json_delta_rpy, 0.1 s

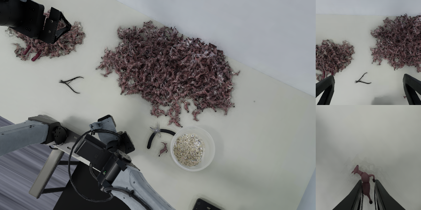R 87 124 34, 27 29 -92, 80 -60 4, 19. L 278 348 314, 47 -2 -88, 0 -100 2, 98. Camera 152 6 753, 13 6 -99, 45 -89 0

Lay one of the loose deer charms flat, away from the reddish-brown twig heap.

{"right": {"position": {"x": -7.9, "y": 1.4, "z": -4.0}, "rotation": {"roll": 0.1, "pitch": 0.1, "yaw": 1.4}, "grip": 0.13}}
